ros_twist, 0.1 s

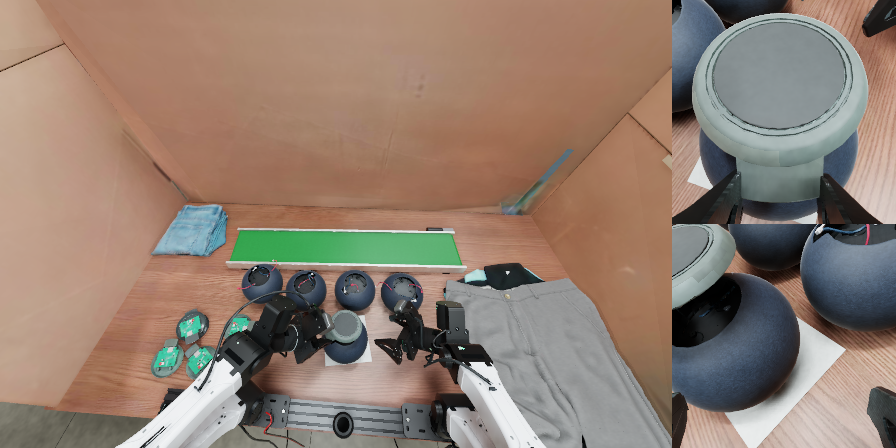R 193 -107 116, 33 79 -52, 81 -52 -28, 93. L 162 60 140, 29 -71 -64, -90 -43 6, 38. Camera -46 13 850, 64 5 -76, 6 -100 -1

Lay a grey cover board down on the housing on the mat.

right_twist: {linear: {x: -0.023, y: 0.000, z: -0.068}, angular: {x: -0.37, y: -0.33, z: 0.54}}
right_gripper: {position: 0.094}
left_twist: {linear: {x: 0.000, y: 0.006, z: -0.014}, angular: {x: 0.04, y: 0.00, z: -0.01}}
left_gripper: {position: 0.023}
